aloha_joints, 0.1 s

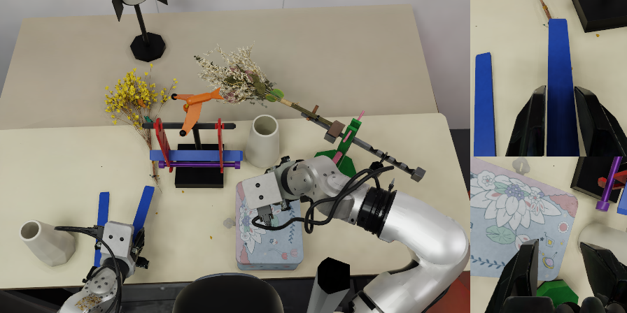R joints -110 -74 89 -24 44 32 46, 286 -75 155, 26 34 -91, 91 22 34, 33. L joints 22 68 4 -43 -66 24 26, 249 192 59, 83 -17 -53, -22 -97 -4, 21. Camera -9 -3 864, 46 -2 -89, -5 -100 -1
[0.376, 1.193, 0.070, -0.746, -1.160, 0.422, 0.446, 0.26, -1.924, -1.292, 1.553, -0.427, 0.760, 0.560, 0.802, 0.40]

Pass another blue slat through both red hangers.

[0.282, 1.278, 0.032, -0.766, -1.118, 0.449, 0.329, 0.00, -1.924, -1.292, 1.553, -0.427, 0.760, 0.560, 0.802, 0.41]
